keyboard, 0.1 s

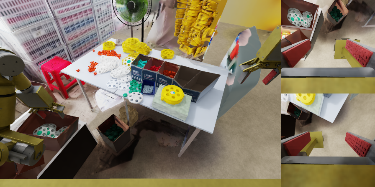R 424 354 366, -1 100 -1, 100 1 -4, 83. L -424 578 348, 3 100 0, 100 -3 1, 83. Base. Camera 831, 0 75 66, 100 -1 0

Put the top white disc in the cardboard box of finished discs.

B 5 0 -0.6
